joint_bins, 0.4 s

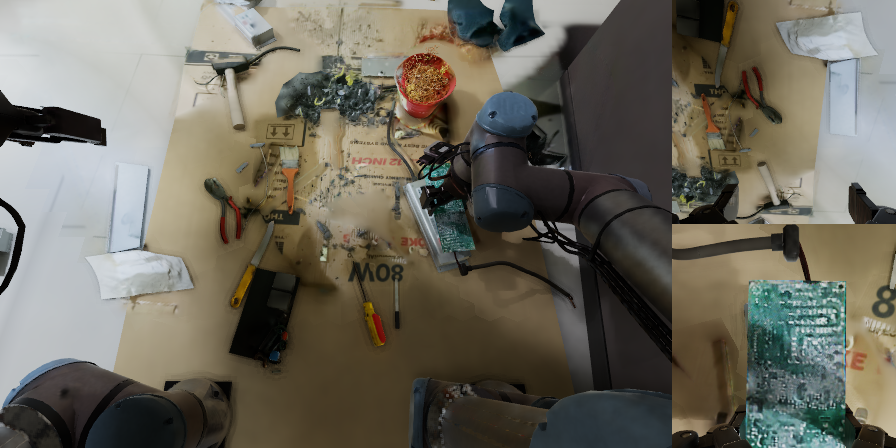R joints 82 -89 126 -126 -90 -15, 432 -231 91, 0 0 -100, -14 99 0, 72. L joints 73 -125 111 -101 -81 -14, 375 371 420, 46 2 -89, 0 100 2, 88. Camera 100 14 779, 39 1 -92, 1 -100 0

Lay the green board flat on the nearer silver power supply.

128 136 133 115 128 128 91 128 128 128 128 128 128 255
